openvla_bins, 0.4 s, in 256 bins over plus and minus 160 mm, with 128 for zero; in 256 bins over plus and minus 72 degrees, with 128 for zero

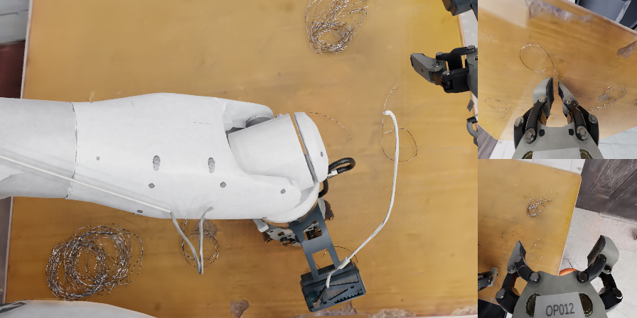R 259 -137 734, -11 -50 86, 94 -34 -8, 126. L 84 102 848, 22 42 88, -93 36 6, 7. Camera 851, -19 -34 -92

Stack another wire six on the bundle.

128 128 128 128 128 128 255 129 131 133 128 128 128 11
